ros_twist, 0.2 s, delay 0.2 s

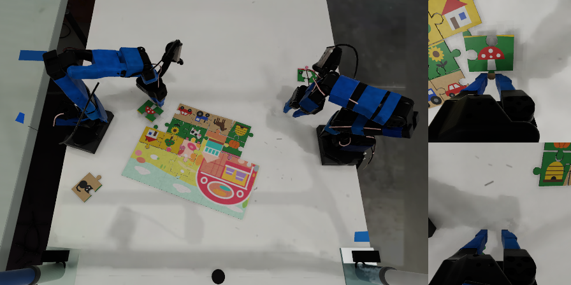R 69 -191 59, 11 18 -98, 28 94 20, 17. L 88 160 37, -1 1 -100, 59 81 0, 10. Camera -262 -18 636, 37 2 -93, 8 -100 1

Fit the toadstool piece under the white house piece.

right_twist: {linear: {x: 0.000, y: 0.000, z: 0.000}, angular: {x: 0.00, y: 0.00, z: 0.00}}
right_gripper: {position: 0.017}
left_twist: {linear: {x: -0.036, y: -0.006, z: -0.054}, angular: {x: -0.04, y: -0.03, z: 0.54}}
left_gripper: {position: 0.008}
